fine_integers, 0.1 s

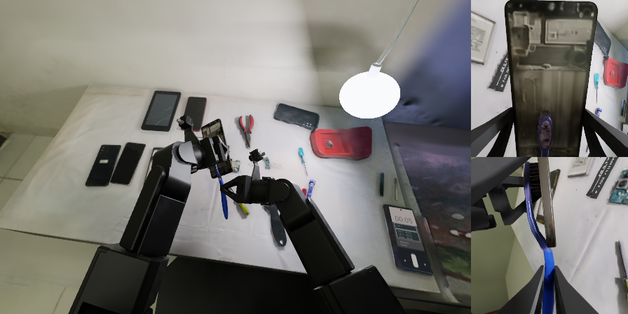R 433 50 103, 23 85 -47, 25 -52 -82, 12. L 526 80 130, 51 -45 -74, 6 -83 55, 73. Base. Camera 218 23 644, 50 0 -86, 1 -100 1
43302,4957,10269,-20796,-1254,-3958,1152,52642,7977,12998,24950,2851,6589,7270,0,0,0

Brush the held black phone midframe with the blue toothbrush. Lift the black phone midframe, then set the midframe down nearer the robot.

40931,4649,9402,-20753,-1136,-3817,0,52650,7964,13008,24950,2868,6594,6234,-20,23,-3
